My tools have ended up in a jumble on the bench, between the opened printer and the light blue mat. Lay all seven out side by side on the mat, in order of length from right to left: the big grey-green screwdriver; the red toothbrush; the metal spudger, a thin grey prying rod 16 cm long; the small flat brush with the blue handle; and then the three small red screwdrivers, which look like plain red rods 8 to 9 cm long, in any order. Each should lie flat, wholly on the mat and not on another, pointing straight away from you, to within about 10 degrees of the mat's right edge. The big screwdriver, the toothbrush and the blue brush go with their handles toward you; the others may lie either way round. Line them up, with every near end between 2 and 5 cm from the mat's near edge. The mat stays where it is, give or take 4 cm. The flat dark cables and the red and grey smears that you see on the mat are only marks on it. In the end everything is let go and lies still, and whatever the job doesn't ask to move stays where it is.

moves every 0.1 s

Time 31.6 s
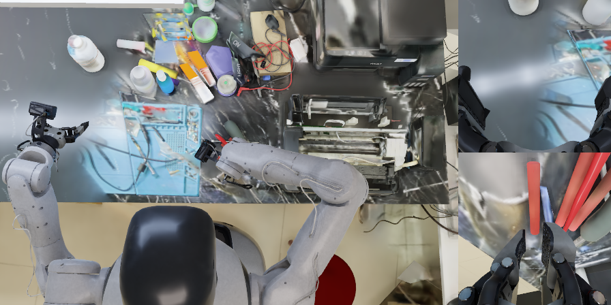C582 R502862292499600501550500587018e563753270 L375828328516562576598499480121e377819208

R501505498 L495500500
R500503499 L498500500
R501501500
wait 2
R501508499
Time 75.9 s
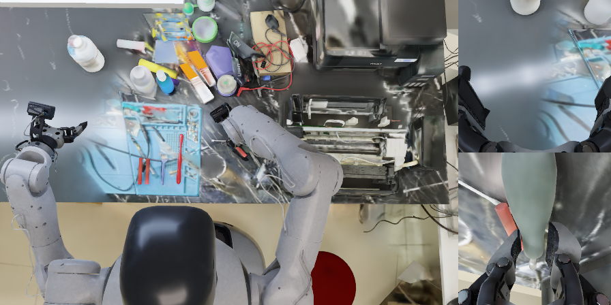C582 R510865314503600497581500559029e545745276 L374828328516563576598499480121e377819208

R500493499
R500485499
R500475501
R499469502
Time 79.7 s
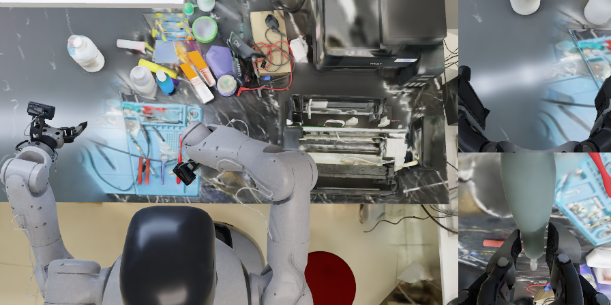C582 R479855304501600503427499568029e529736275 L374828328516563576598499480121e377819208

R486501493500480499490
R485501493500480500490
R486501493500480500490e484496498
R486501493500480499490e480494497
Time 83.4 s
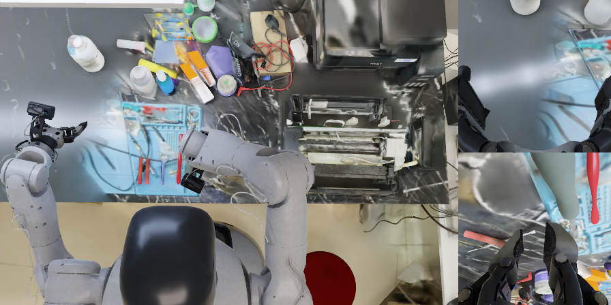C582 R479854301498600504410497544023e527732274 L374828328516563576598499480121e377819208

R522499507500519501500
R523499507500518501500
R522499507501518502500
R523499506500519502500
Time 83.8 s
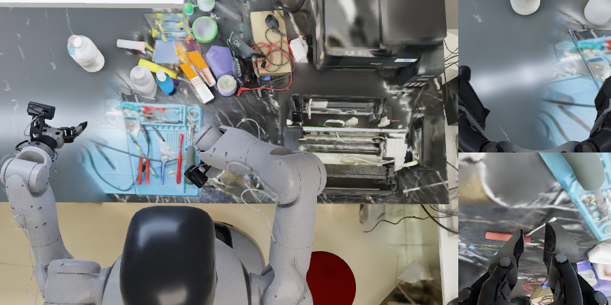C582 R487854303497600504426495567023e533732273 L374828328516563576598499480121e377819208

R523499506500519501500
R523500507500519501500
R522502506500518502500
R523504506500518502500
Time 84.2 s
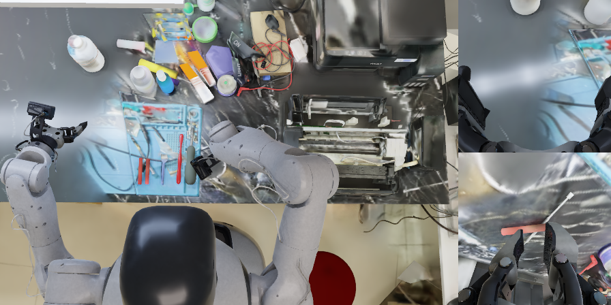C582 R496855306496600505448493585023e540731273 L374828328516563576598499480121e377819208

R521506505499517501500
R518508504499514501500
R514508504500511501500
R509505503500507500500
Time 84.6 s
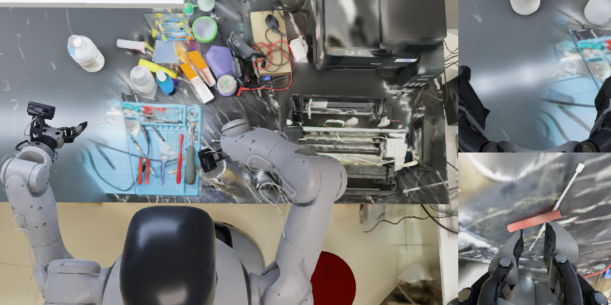C582 R502858307495600505464494593023e544733272 L374828328516563576598499480121e377819208

R506504502500505500500
R505505502500504500500
R506506502500504500500
R505505502500504501500
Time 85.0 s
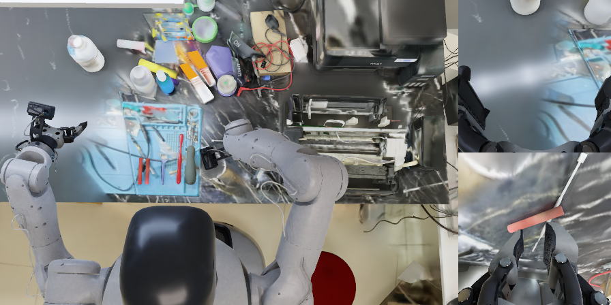C582 R504859308495600505470494595023e545735273 L374828328516563576598499480121e377819208

R505505502500504500500
R504505502500504500500
R504505501500503500500
R503503501499522501500
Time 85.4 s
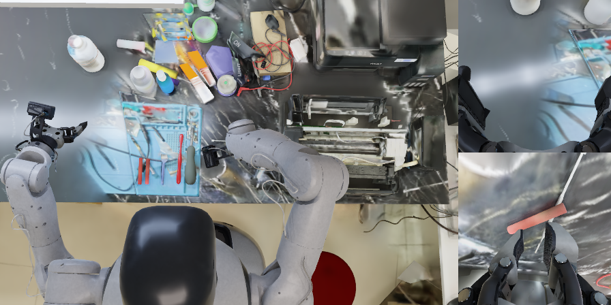C582 R506861308495600505481494598023e546736273 L374828328516563576598499480121e377819208

R501501501498542502500
R499500501498547503500
R499500501498547503500
R499499500498547503500
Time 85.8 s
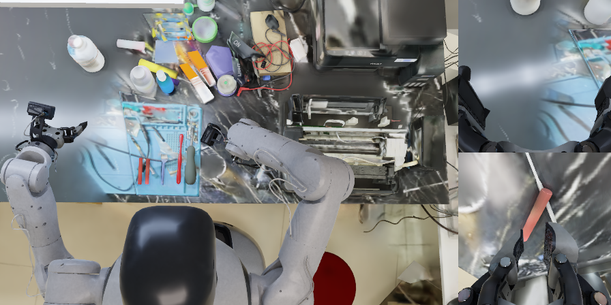C582 R507862309496600506550497587023e550739273 L374828328516563576598499480121e377819208

R498499500498546503500
R498500499498526502500
R498500500499505501500
hold
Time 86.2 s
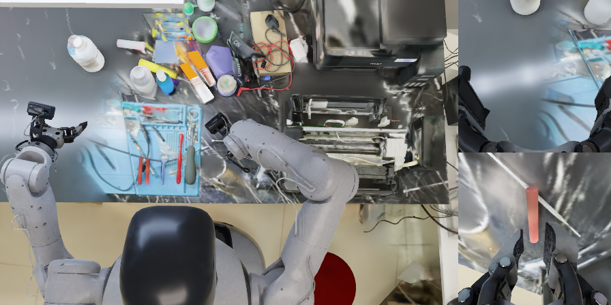C582 R506862309495600505574500567023e553742273 L374828328516563576598499480121e377819208

hold
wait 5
R502509497
R504519494
R504520494
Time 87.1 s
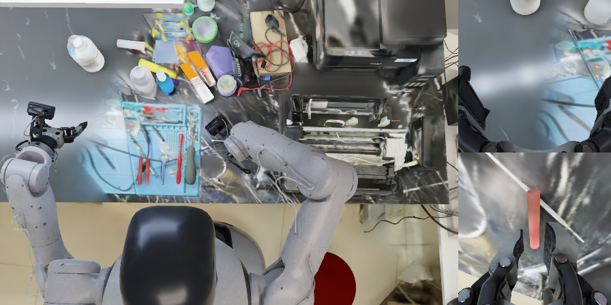C582 R507866308495600505574500568023e553744273 L374828328516563576598499480121e377819208

R503515497
R501508500501500500477
R501503500501500500477
R501501500500500500489
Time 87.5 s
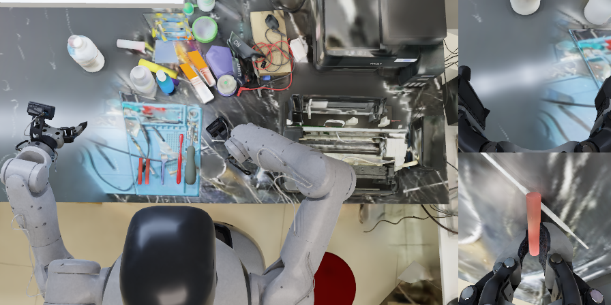C582 R507868307495600506574500568012e553745274 L374828328516563576598499480121e377819208

R501501500500500500489
R501501500500500500489
R502492500
R502484500
R501473501
R499466501
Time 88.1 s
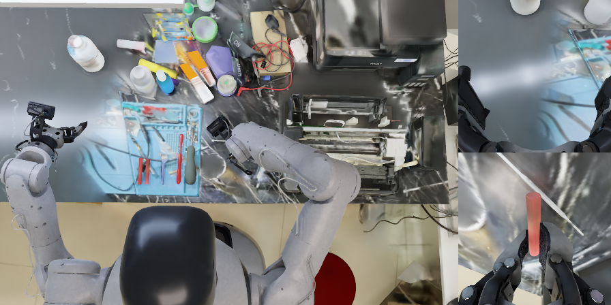C582 R508861307495600505574500568012e554742272 L374828328516563576598499480121e377819208

R498477502
R499491502
hold
hold
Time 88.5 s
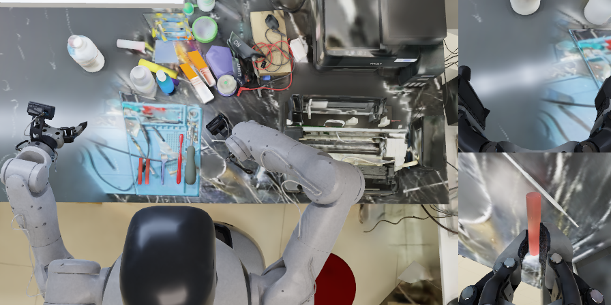C582 R507857307495600506574500568012e555738271 L374828328516563576598499480121e377819208

hold
R488496497499504500490
R476493493499507500490
R466493491499508500490
R465494489498508500490
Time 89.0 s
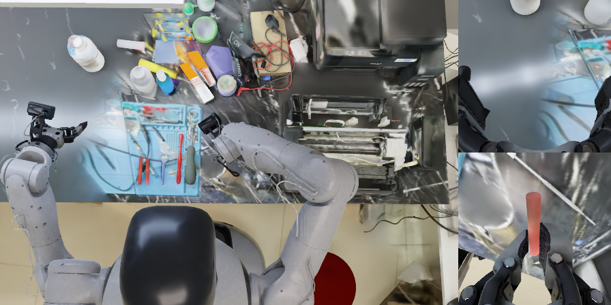C582 R498855305496600505581501558012e551739272 L374828328516563576598499480121e377819208

R464496489499508500490
R464498490499509500490
R462500489499508500490
R463502490499508500490
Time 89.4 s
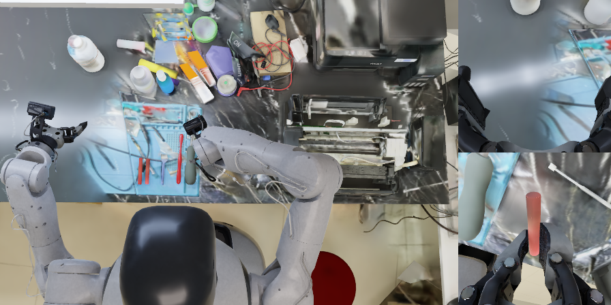C582 R485854300497600503589501546012e544742275 L374828328516563576598499480121e377819208

R463503489499508500490
R463503489499509500490
R462503488499509501490
R462503488499509501490
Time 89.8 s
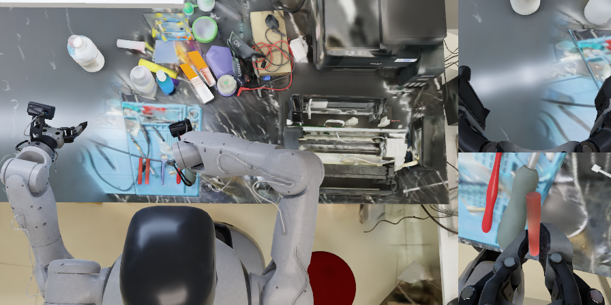C582 R471855296498600502594501533012e535748278 L374828328516563576598499480121e377819208

R463503488499509500490e468507502
R462503488499508500490e465504501
R465502491500508498490
R464503490499509499490
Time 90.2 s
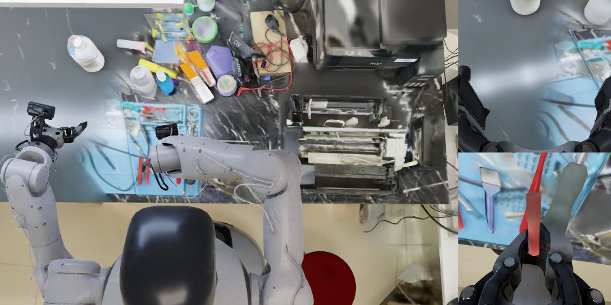C582 R457856292499600501598501519012e523751278 L374828328516563576598499480121e377819208

R462503488499508500490
R463503487499509500490e462500493
R464504489499508500490
R469505493501507499490
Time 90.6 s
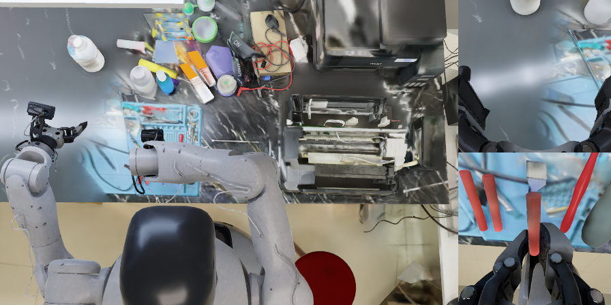C582 R442857288499600499600501505012e510754276 L374828328516563576598499480121e377819208

R480505494500505499490e472496491
R488510496500502499490
R492513501
R492514497500502499490
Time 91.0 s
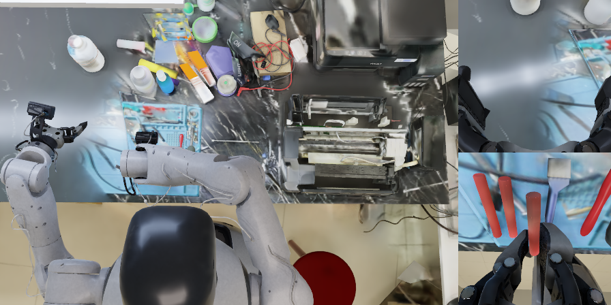C582 R437861287499600499600501501012e503755273 L374828328516563576598499480121e377819208

R493512496e486503494
R495509497e488499495
R499507501
R499506501
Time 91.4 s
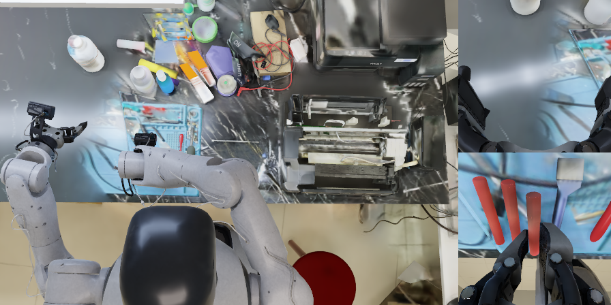C582 R436864286500600499600500499012e499757272 L374828328516563576598499480121e377819208

R500507499
R499507498
R499508499
R499506500
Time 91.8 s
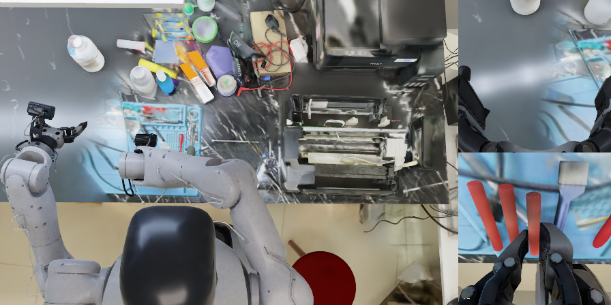C582 R436867286500600499600500499012e498758272 L374828328516563576598499480121e377819208

R500503499500500500514
R499501499500500500507
hold
hold
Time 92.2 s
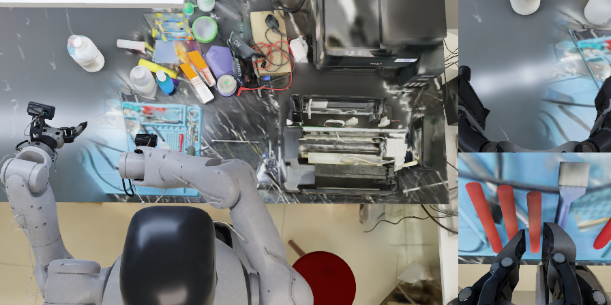C582 R436867286500600499600500499018e498758272 L374828328516563576598499480121e377819208

hold
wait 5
R502479501
R504458502500498500500
R514461510501490501500
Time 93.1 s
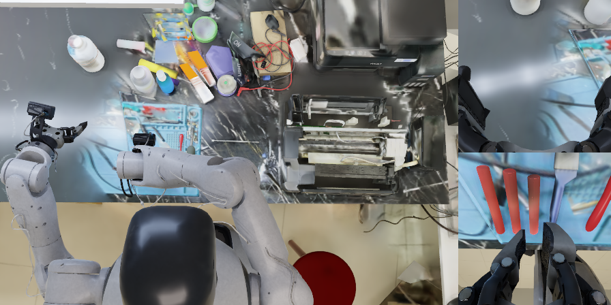C582 R437858285500600498600500504018e500752272 L374828328516563576598499480121e377819208

R526475515501484501500
R521489511501490500500
R523495512501490499500
R528499511500483500500e512483500
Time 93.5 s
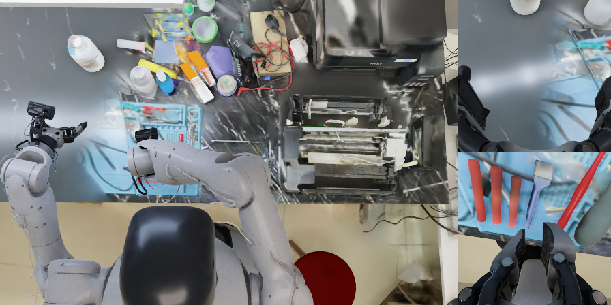C582 R445854289499600499597501525018e506743273 L374828328516563576598499480121e377819208

R535499516501481500500
R536498516501482499500
R536498516500482499500
R535498516500481499500e526495505
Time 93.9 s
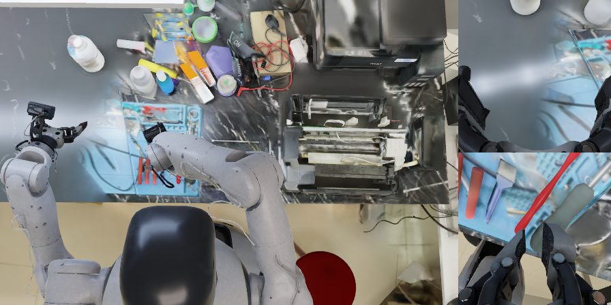C582 R459854296500600500585500552018e512737273 L374828328516563576598499480121e377819208

R535499515500482499500e528497506
R532499512499483501500
R534499513500482500500
R536498515500482500500
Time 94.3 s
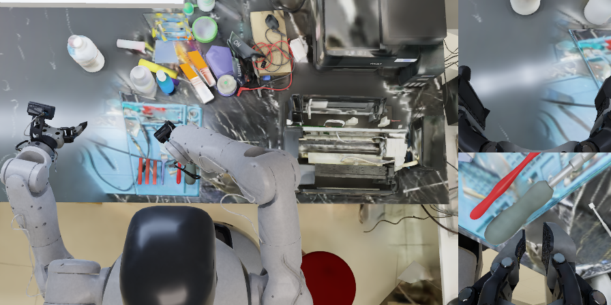C582 R471854301499600500567501575018e520735274 L374828328516563576598499480121e377819208

R535499514500481500500
R536499515501482499500
R534499515501482500500
R534499515500482500500e521498500
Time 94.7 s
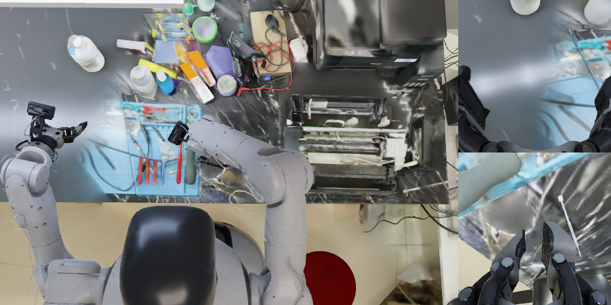C582 R485854307499600500541500591018e526733274 L374828328516563576598499480121e377819208

R534503515500482499500e520502501
R532507513500483500500
R520506507500491500500
R516508506500494500500
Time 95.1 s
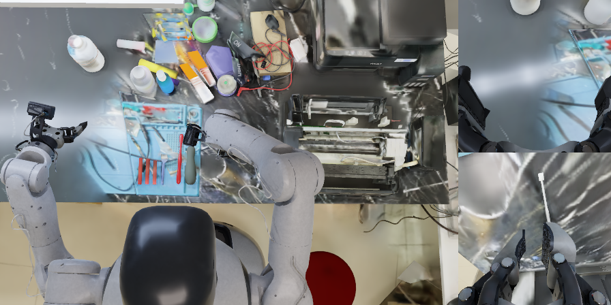C582 R495856311500600500522500598018e532734274 L374828328516563576598499480121e377819208

R515511507500491501500
R517512506500492500500
R513509504500494500500
R509507503500496500500
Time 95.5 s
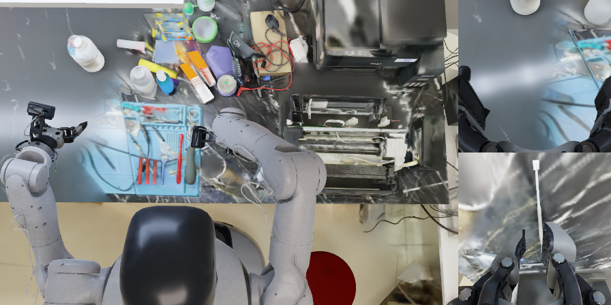C582 R500860313499600500510500599018e534736275 L374828328516563576598499480121e377819208

R508507503500497500500
R506506502499497500500
R506505502
R505505502500498500500
